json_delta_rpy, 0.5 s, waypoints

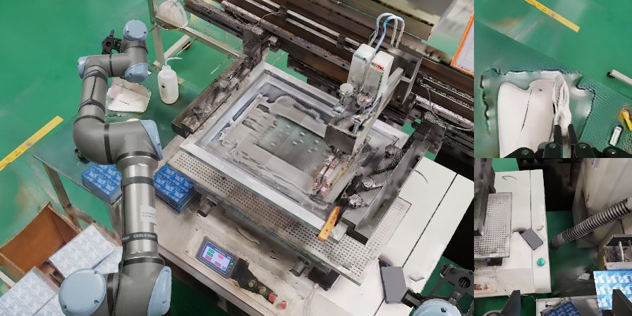R 374 -371 648, 51 -1 -86, -1 -100 1, 88. L 729 958 143, 3 38 -92, 86 46 22, 9. Camera -191 -323 1757, 45 36 -82, 63 -78 0

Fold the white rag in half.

{"left": {"position": {"x": -24.5, "y": -6.4, "z": -85.7}, "rotation": {"roll": -14.2, "pitch": -5.4, "yaw": 7.5}, "grip": 0.00}}
